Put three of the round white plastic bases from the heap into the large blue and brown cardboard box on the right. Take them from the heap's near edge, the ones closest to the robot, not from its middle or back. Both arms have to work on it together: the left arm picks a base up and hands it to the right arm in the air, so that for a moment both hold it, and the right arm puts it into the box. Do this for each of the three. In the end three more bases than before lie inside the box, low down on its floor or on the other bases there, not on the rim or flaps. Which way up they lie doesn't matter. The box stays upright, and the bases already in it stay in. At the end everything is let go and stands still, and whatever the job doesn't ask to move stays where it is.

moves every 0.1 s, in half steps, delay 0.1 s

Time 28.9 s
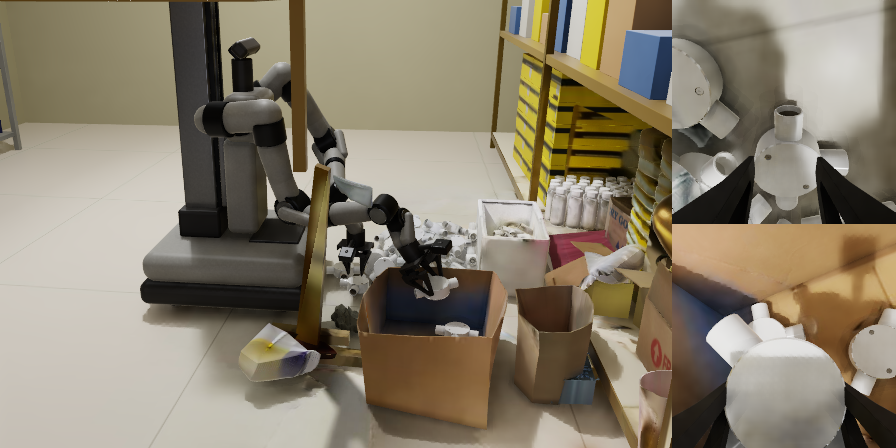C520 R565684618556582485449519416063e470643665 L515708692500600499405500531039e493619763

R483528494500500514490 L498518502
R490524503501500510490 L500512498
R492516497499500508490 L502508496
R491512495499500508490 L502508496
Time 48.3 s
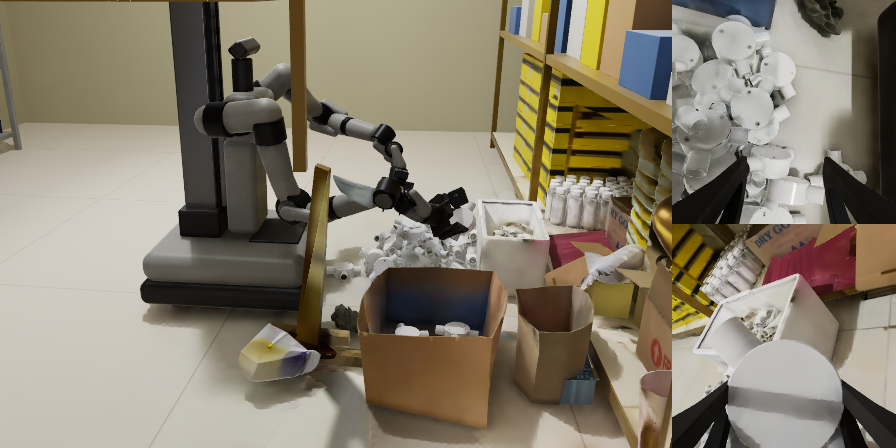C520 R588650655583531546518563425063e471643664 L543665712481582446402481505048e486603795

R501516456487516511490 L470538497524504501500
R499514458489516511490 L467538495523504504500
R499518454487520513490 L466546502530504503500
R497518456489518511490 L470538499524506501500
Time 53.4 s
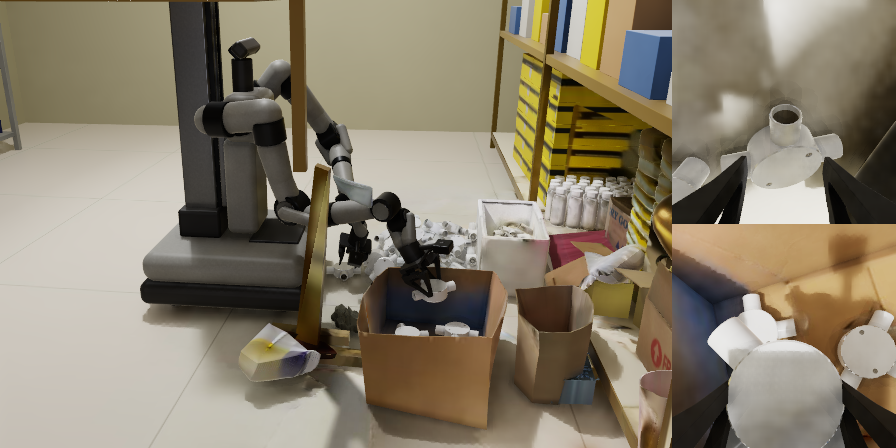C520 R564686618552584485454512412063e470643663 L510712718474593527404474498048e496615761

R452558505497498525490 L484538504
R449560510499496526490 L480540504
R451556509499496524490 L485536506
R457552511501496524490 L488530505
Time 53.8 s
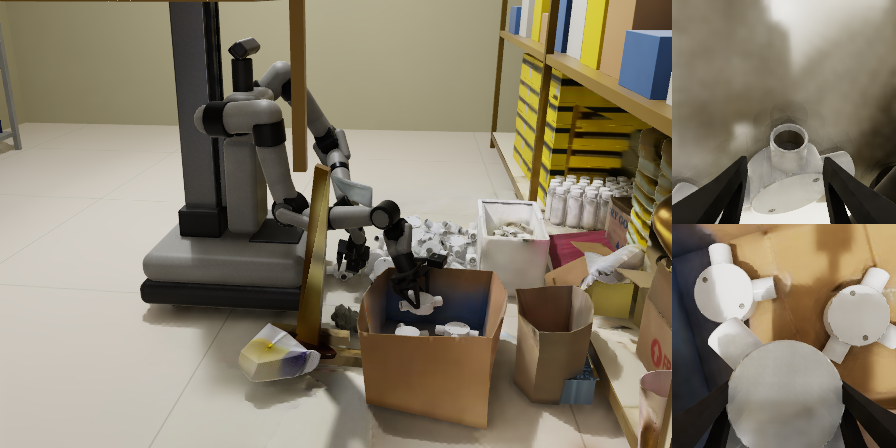C520 R555696619538591484454503411063e469644662 L508719719475593528403474500048e494618760

R475558509501496514490 L492520501
R492562503 L496512498
R502546500 L500506496
R500532504 L500502498
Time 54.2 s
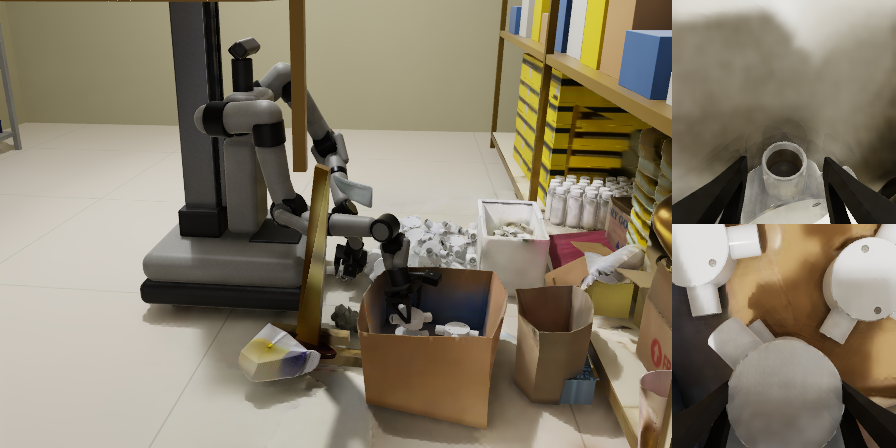C520 R550707620530594484455499411063e468645661 L506722720475593528404473501048e493621760

R504512502 L500500498498498500460
R504504504 L500500498498498500460
R506498503e505498510 L500500498500500500464
R506498503 L498500500500500500478
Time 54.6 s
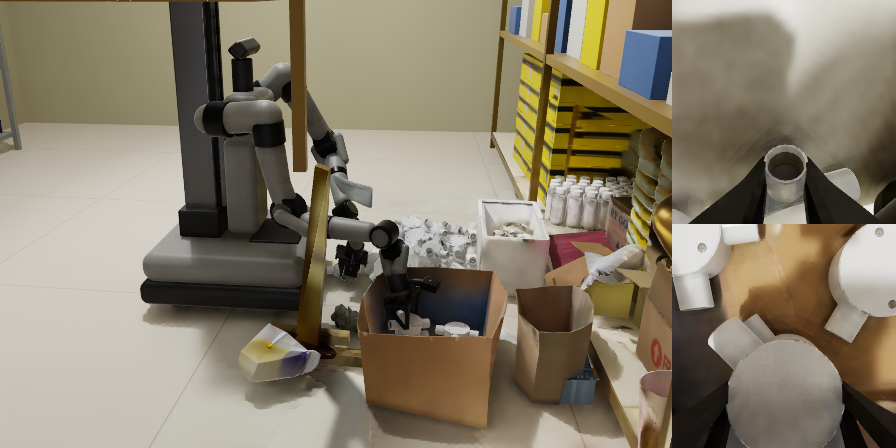C520 R549711620529594484456498410063e468645661 L507722720475593528403474500022e493621760

R509498509 L498500500500500500478
R514498519506500495490 L498500500500500500478
R514496519506500495517
R512496519506500495517
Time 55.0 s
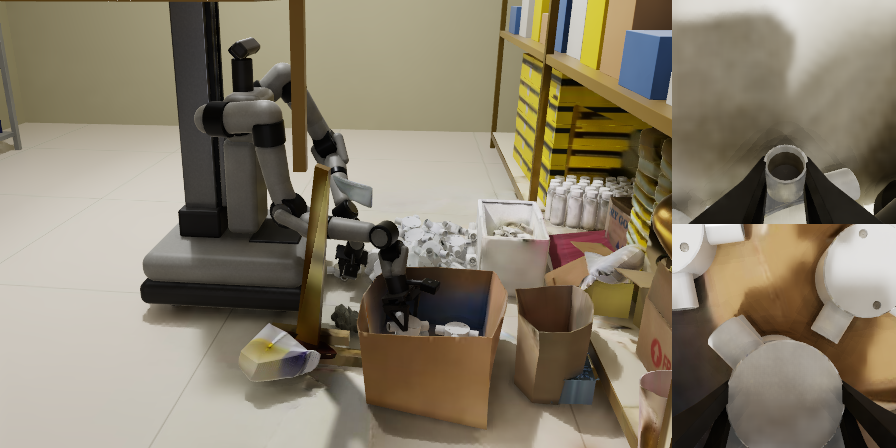C520 R549711618528594482456496410063e467645661 L507722720475593528403474500022e493621760

R512498519506500495516
R512498519506500497500
R514496519506500495500
R512496519506500495500
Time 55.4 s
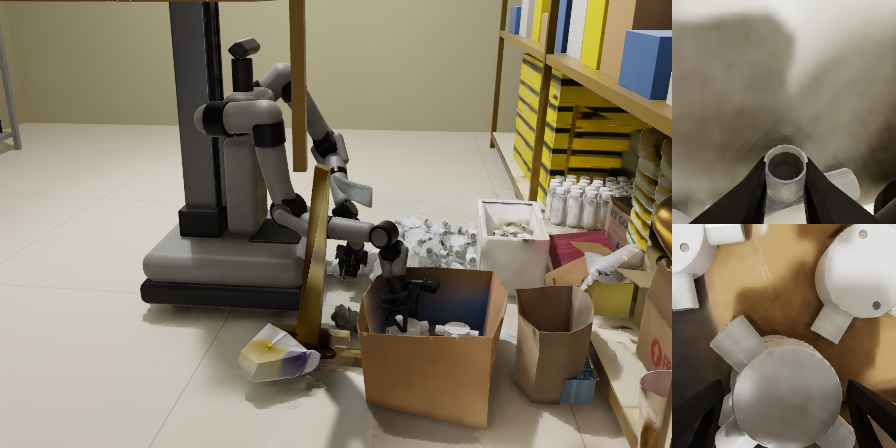C520 R549711618528594482456496410078e467645661 L507722720475593528403474500022e493621760

R512498521506500497500
R512498521506500497500
R512498521506500495500
R512486519506500495500 L500492498
R512474519506500497500 L500484496
R514444521506500495500 L499460492
R512426521506498495500 L501442492
R531422511502500484500 L503428490
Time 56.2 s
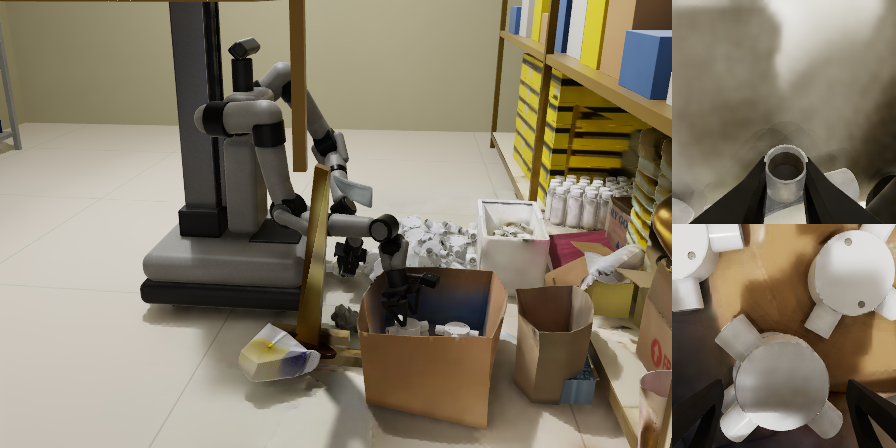C520 R548704617528594482455497411078e467645661 L506718717476593527403474501022e493619760

R543438505501502476500 L503428488
R550444501503502468500 L499432490
R555444508504502463500 L499436492
R552450519508500465500 L497444494
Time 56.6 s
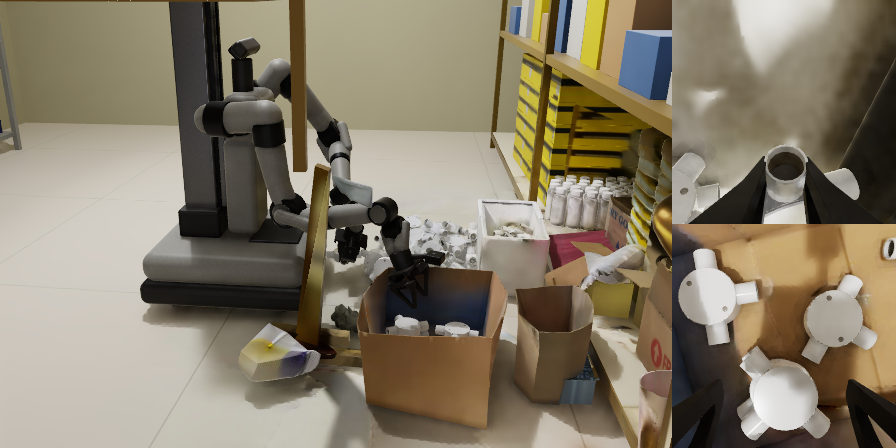C520 R556690614542588478454500411078e467645662 L506705714476593527403475501022e497612761

R551450527512498466500 L498450496
R539460528511496475500 L498466500e512468495
R527474525510496483500 L498482502e510474495
R519486526509496489500 L504490502
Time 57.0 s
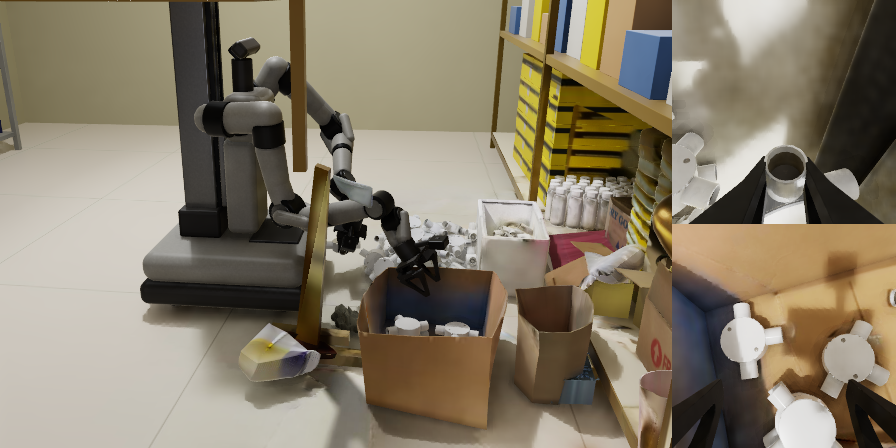C520 R563682615557580481456510411078e467646663 L505697713475593527404474501022e499607761

R517488526509498489500 L502492502
R519484524509498489500 L500492502
R519486526509498489500 L498492502
R518486522509498491500 L500494502
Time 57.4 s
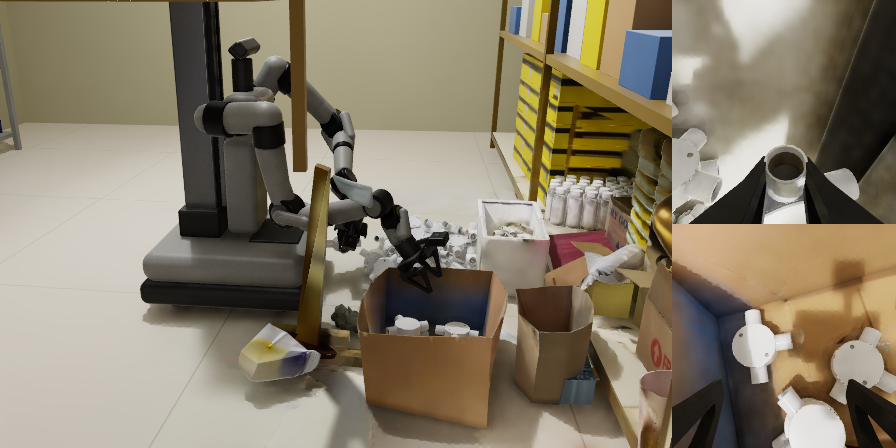C520 R564680616560578482457513411078e466646664 L506696713475593527403474501022e500605761

R516486522509498491500 L498494502
R514490521507498493500 L498494502
R512492519507498493500 L498496502
R512494519507498493500 L498496502
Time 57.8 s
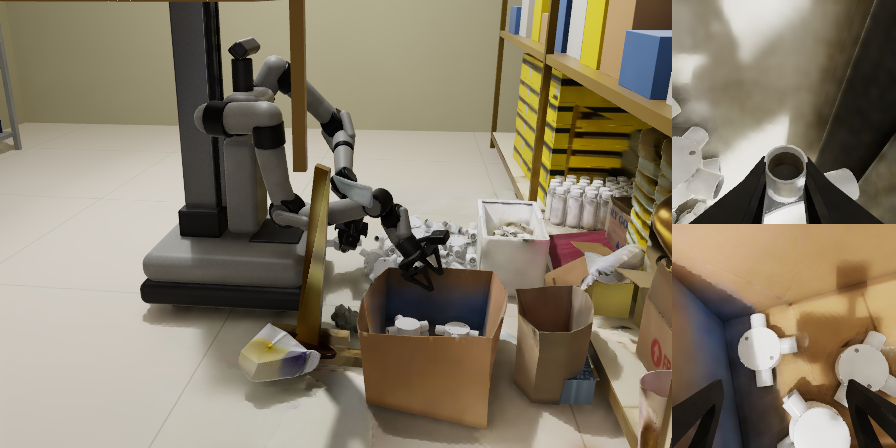C520 R565679617562577483457515411078e466646664 L506695713476593527403475501022e500605761

R512494519506498495500 L496496502
R510494517506498495500 L496498502
R510494517506498495500 L496498502
R508494517506500495500 L496498502
R510494517506500495500 L496498504
R510496517506498495500 L496498502
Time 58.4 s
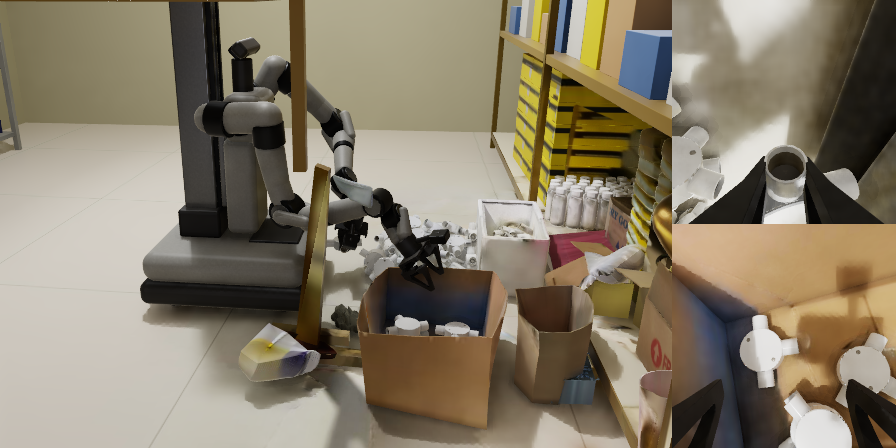C520 R565679617562577484458515411078e466646664 L506695713476593527403474501022e500604761

R510498517506498495500
R508498515506498497500
R508498515506498497500 L500496502
R508496515506498495500 L500496502
R508496515506498495500
R508498517506498497500
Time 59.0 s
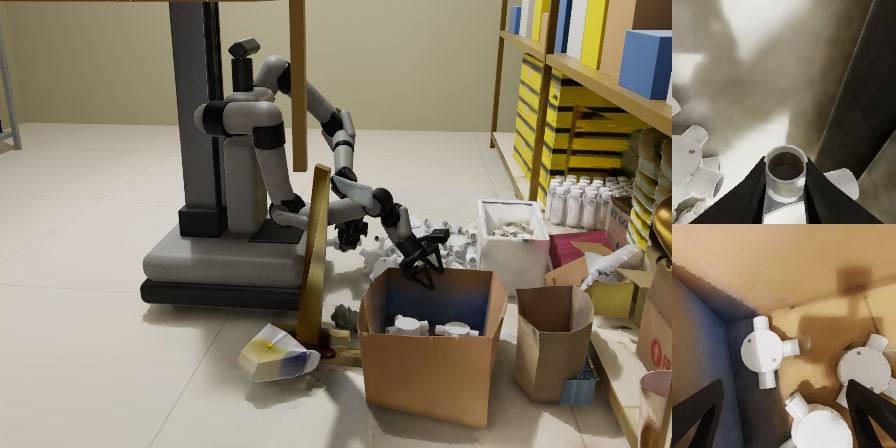C520 R566678617563576484458515411078e467646664 L506695713475593527403474501022e500604761

R508498515506498497500
R524482536511494487511 L516490502490500505490
R540466558518490478511 L534482502481502510490
R548458573523486471507 L549474509475502511490
R549460581527484469500 L551470511477500509490
R535472565522488478500 L531478509483500506490
